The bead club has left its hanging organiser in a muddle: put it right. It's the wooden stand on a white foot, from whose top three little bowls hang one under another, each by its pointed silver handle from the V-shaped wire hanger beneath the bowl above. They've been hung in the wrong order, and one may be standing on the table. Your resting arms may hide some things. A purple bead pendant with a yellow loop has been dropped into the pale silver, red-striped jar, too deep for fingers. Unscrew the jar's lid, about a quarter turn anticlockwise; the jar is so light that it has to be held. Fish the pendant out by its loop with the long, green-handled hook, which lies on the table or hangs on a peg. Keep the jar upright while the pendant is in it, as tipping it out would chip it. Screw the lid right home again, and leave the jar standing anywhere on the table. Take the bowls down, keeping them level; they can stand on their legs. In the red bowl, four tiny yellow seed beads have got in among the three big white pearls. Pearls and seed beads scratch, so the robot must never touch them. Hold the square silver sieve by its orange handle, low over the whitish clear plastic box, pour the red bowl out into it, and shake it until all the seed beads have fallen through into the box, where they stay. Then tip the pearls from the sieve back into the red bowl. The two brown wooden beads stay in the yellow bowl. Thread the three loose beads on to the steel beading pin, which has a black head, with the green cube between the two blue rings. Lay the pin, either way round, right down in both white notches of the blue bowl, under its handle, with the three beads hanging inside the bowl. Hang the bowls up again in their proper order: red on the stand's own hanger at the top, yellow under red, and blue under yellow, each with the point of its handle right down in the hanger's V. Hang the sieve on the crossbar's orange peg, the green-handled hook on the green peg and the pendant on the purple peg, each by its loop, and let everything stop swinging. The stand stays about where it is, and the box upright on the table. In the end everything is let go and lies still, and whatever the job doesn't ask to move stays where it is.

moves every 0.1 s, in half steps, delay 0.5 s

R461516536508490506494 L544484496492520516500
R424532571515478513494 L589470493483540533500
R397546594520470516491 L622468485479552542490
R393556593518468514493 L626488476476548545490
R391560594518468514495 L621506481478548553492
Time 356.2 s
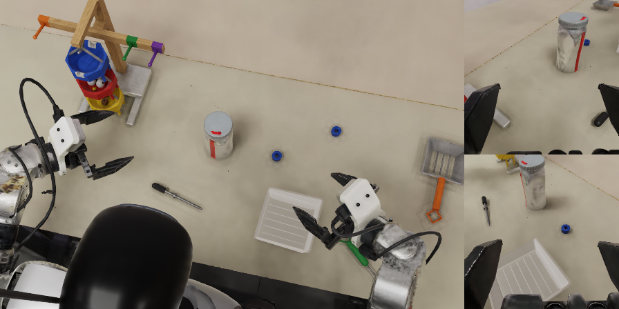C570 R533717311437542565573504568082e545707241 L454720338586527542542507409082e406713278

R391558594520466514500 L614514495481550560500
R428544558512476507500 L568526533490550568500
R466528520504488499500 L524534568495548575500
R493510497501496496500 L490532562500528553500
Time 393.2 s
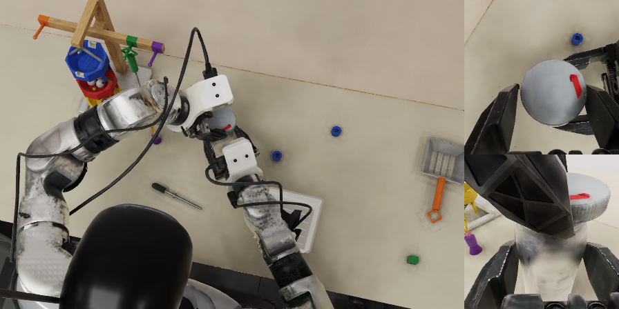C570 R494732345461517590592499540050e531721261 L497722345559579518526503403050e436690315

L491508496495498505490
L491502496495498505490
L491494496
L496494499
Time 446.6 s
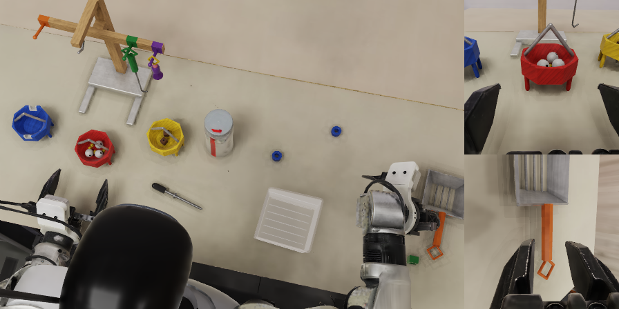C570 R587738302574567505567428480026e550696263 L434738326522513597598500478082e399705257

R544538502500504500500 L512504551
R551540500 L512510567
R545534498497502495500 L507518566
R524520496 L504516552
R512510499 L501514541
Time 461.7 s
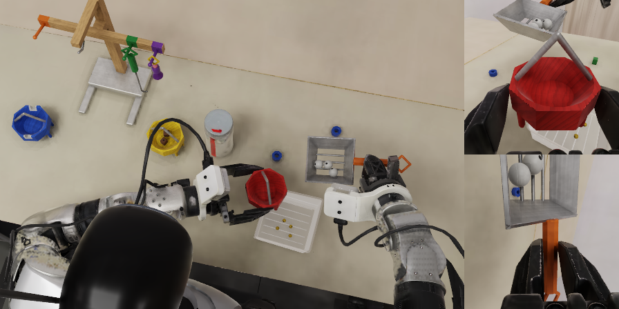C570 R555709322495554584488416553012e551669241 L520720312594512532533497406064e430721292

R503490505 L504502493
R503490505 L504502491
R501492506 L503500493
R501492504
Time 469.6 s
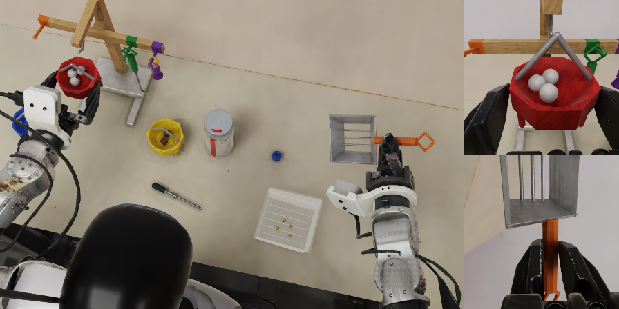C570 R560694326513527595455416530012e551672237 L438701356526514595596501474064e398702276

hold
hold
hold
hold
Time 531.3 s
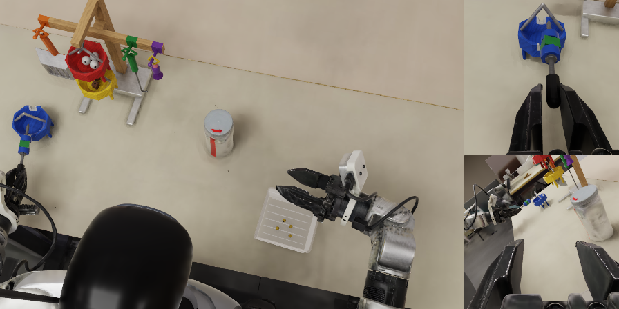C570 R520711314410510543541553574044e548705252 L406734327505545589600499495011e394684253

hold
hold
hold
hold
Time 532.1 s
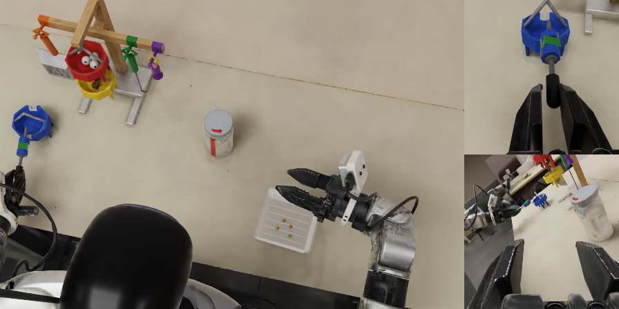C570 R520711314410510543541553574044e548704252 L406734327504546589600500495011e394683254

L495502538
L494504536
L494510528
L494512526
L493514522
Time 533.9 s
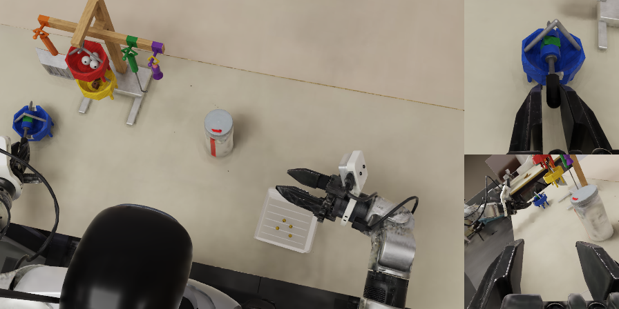C570 R520711314410510543541553574044e548704252 L405736341503551586600501496011e393686266

L509502504504490499491
L511504502501492498491
L507506496
L503506497
L504510499
L504512499
L500514498
L499510496
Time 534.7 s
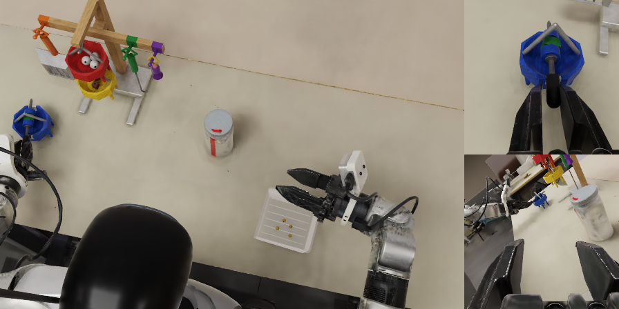C570 R520711314410510543541553574044e548704252 L406736342500550586600500501011e393688267

L499506496
hold
hold
L500502498500500502517
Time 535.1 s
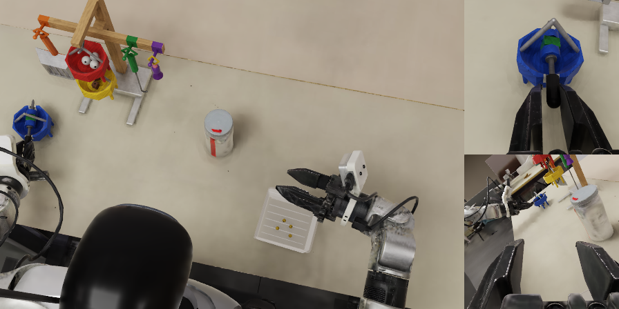C570 R520711314410510543541553574044e548704252 L407738342500550587600499501011e393689267

L500502498500500502517
L500502500500500500513
hold
hold
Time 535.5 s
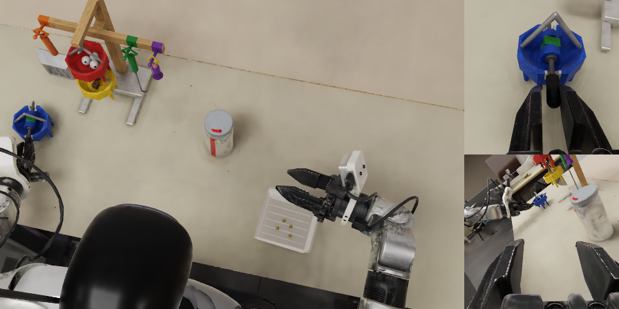C570 R520711314410510543541553574044e548704252 L407738342500550586600499501011e393689267

hold
hold
L502494489500500500540
L501488479500500500540
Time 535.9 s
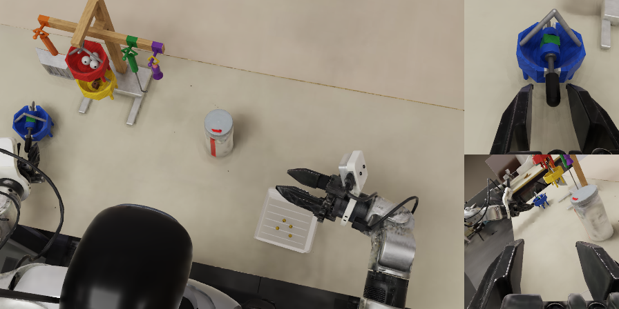C570 R520711314410510543541553574044e548704252 L407739342500550587600500500026e393689267

L505484485502500500540
L508482500506502499523
L506488507504502499511
L505494503
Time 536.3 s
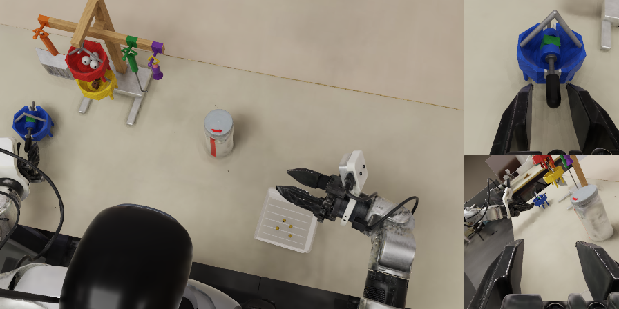C570 R520711314410510543541553574044e548704252 L406739341499550586600500501039e393689266

L502496501
L502496501
hold
hold
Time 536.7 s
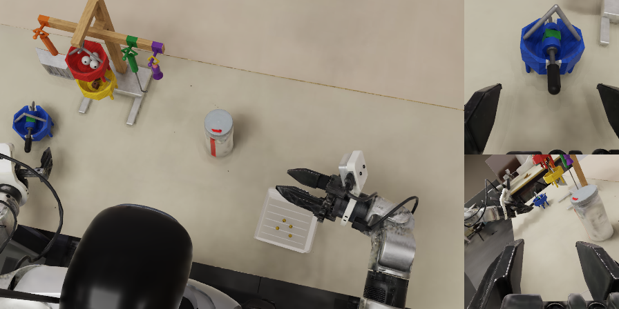C570 R520711314410510543541553574044e548704252 L406738339499550586600500501082e393687265

hold
hold
hold
L500504525531498501500
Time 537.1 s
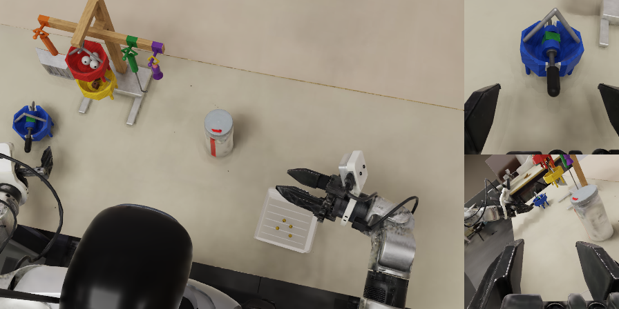C570 R520711314410510543541553574044e548704252 L406737339499550587600500501082e393688265

L499508549564498501500
L500520553565500505500
L501530539546504512500
L502522533521504511500
L499516529508502506500
L502510516499504504500
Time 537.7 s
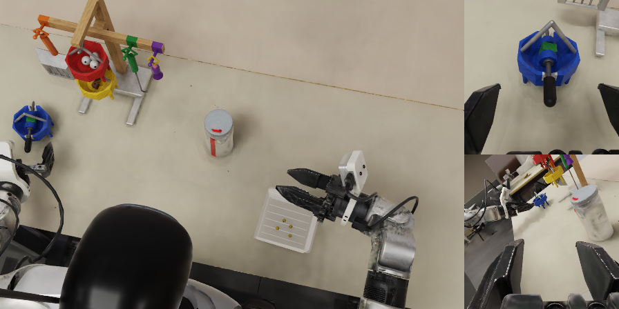C570 R520711314410510543541553574044e548704252 L406735345498532595600496504082e395695265

L504510507
L506510501
L506508501
L506506501498502500460
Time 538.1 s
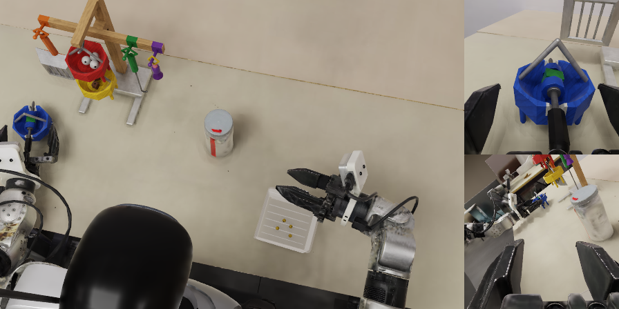C570 R520711314410510543541553574044e548704252 L406738352497511599600500503082e402711268

L506506501498502500460
L506504501498500500460
L504504499498500500460
L504504499498502500460
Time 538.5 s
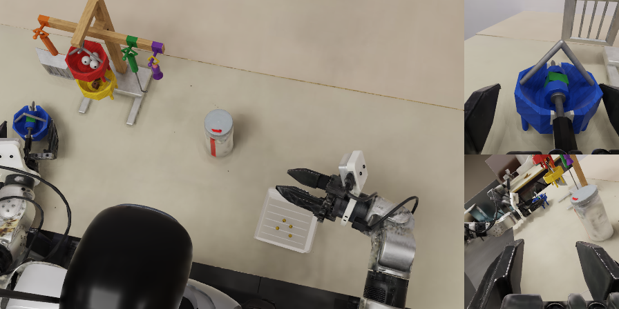C570 R520711314410510543541553574044e548704252 L406739353498512599600500502075e403711269

L504504499498502500460
L504504499
L502504500
L502504500
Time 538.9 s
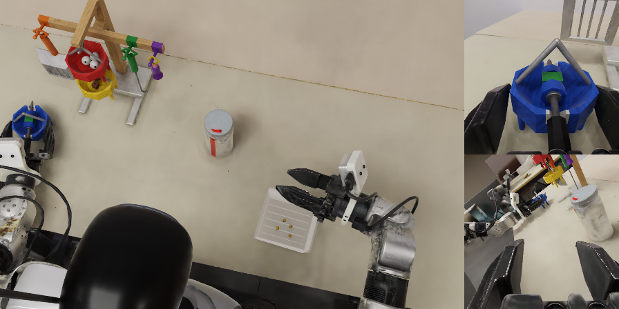C570 R520711314410510543541553574044e548704252 L406739353498512599600500502064e403711269

hold
hold
hold
L507480496500502500490
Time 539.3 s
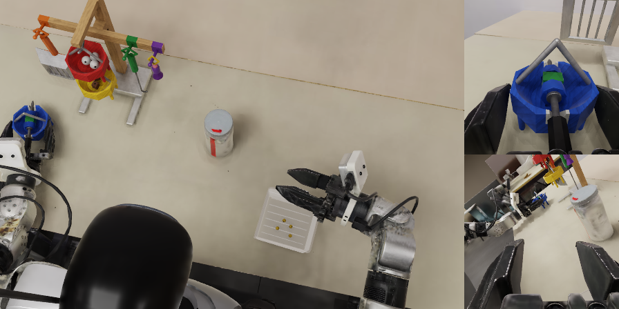C570 R520711314410510543541553574044e548704252 L406739353498512599600500502064e402711269

L511458495500504500490
L546450479501516498490
L573446470507524496490
L599454468511528495490
L610464470512528497490
L609482499509524496490
L601494525507520496490
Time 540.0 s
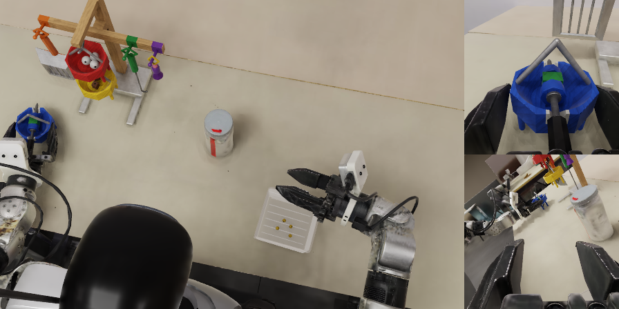C570 R520711314410510543541553574044e548704252 L410737350503517598600503496064e400708267

L570496553506512499490
L539502561
L510500543
L499498521
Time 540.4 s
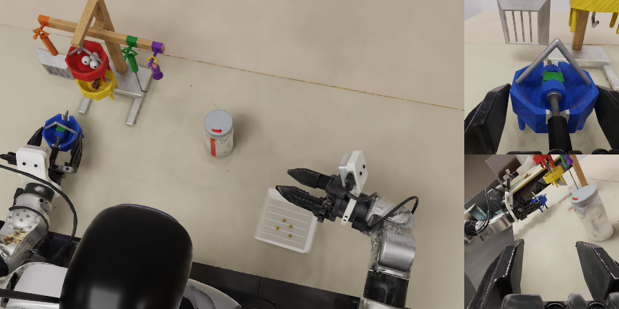C570 R520711314410510543541553574044e548704252 L428734345520515597598501480064e400707267

L493492506
L496484507505498495490
L496482507507498494490
L496482507507498494490
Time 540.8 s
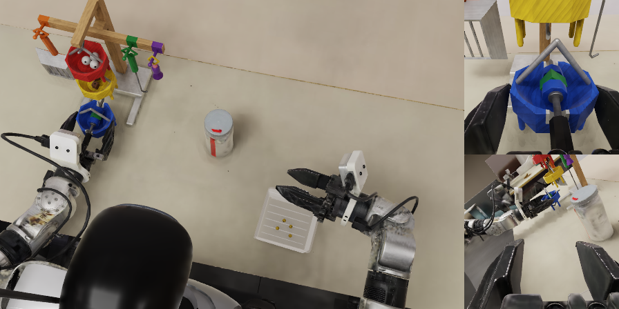C570 R520711314410510543541553574044e548704252 L439734354526514596596502473064e403712273

L496482507507498496490
L497486505505498497490
L497490505
L499496502
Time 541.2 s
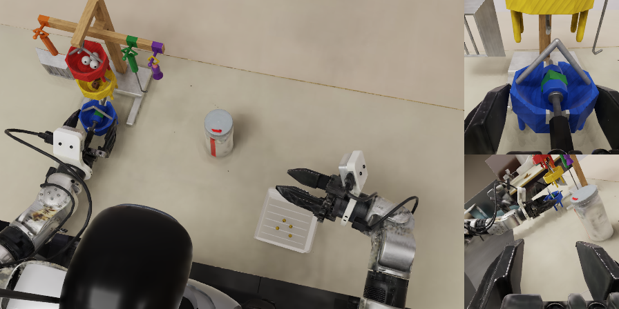C570 R520711314410510543541553574044e548704252 L439736354527515595596502473064e404712274

hold
hold
hold
hold
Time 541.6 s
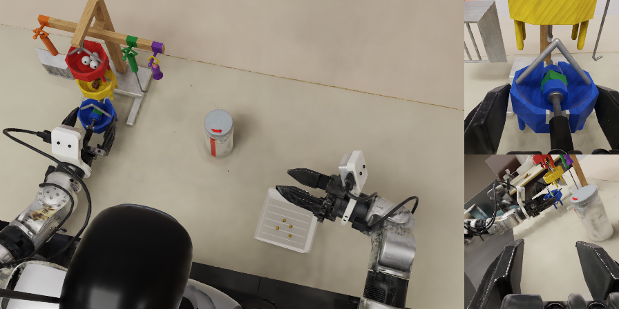C570 R520711314410510543541553574044e548704252 L438734355526512596596501474064e404712275

hold
L502500510
L504498518
L508500523
L508506523
L507508519
L505510513
L505508511
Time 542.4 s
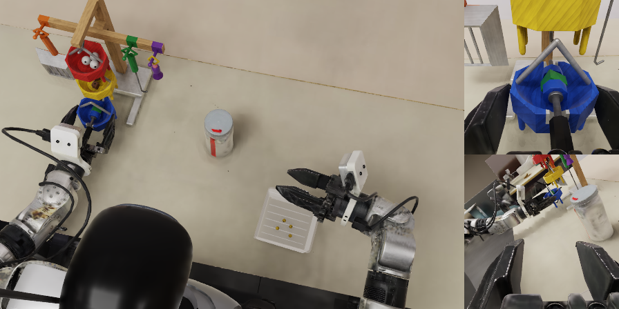C570 R520711314410510543541553574044e548704252 L438732357526510596597501474064e405713276

L505506511
L505506511
L505506511
L505510513
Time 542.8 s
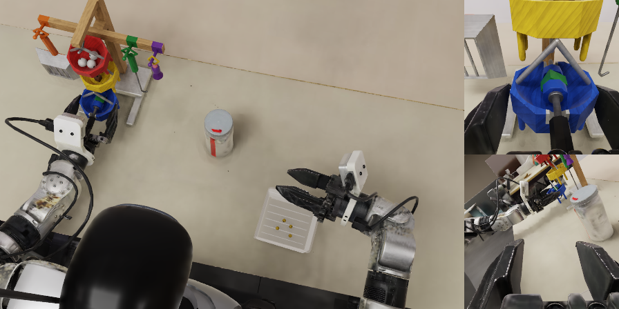C570 R520711314410510543541553574044e548704252 L439732361525510596597501474064e406714279

L508512515
L504518509
L503522503
L502516500
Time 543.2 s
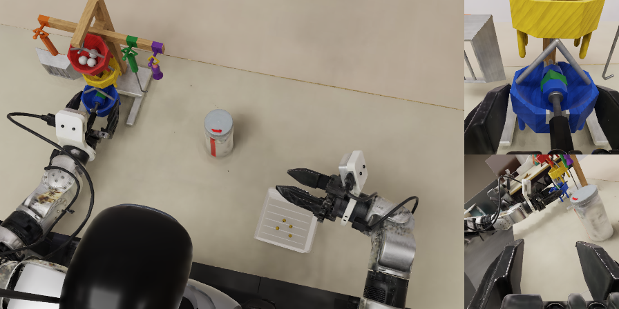C570 R520711314410510543541553574044e548704252 L440732363525511596597501474064e408714280

L504506499
L506500499
L506500501
L506500501
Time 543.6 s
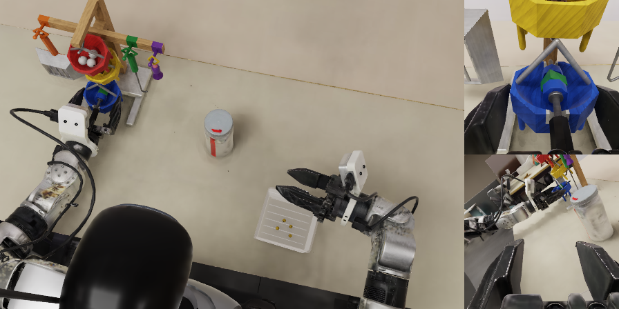C570 R520711314410510543541553574044e548704252 L440735365525512596597500475064e409715282

L506500499
L504500499
hold
hold
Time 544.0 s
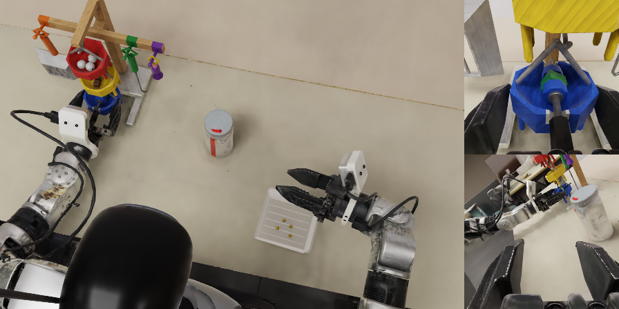C570 R520711314410510543541553574044e548704252 L440735365525512596597500475064e410716282

hold
hold
hold
hold
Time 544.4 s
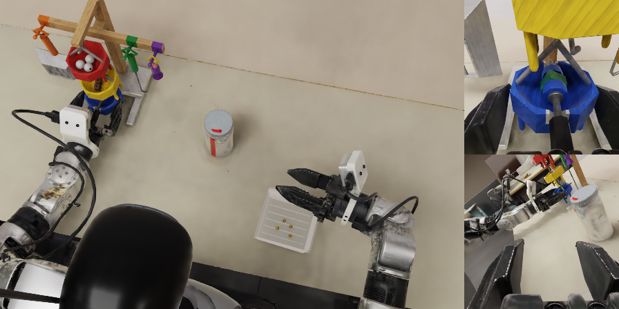C570 R520711314410510543541553574044e548704252 L440736365525512596597500475064e410716282

hold
hold
hold
hold
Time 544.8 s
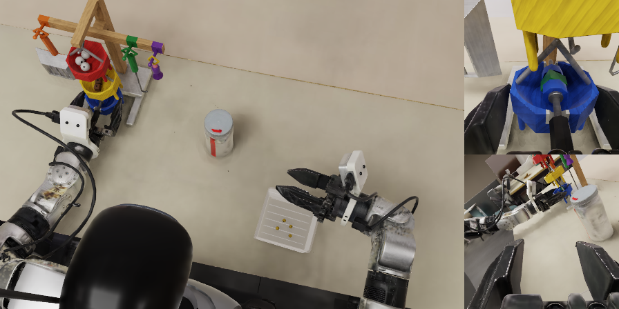C570 R520711314410510543541553574044e548704252 L440736365525512596597501474064e410716282

L498502500
L494504501
L492504502
L488506503
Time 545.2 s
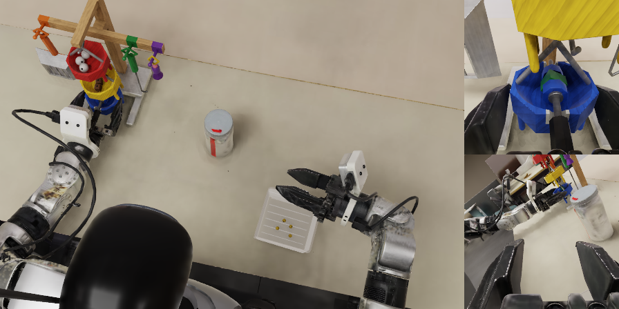C570 R520711314410510543541553574044e548704252 L440735365526512596597501474064e410716282

L488504503
L486504503
L486502495
L485500489
L487500480
L489496478
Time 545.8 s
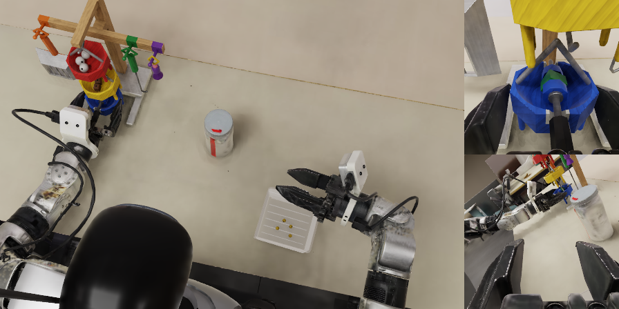C570 R520711314410510543541553574044e548704252 L440736365527513596596501473064e410716282

L492492475
L492490475
L496486476
L500484475
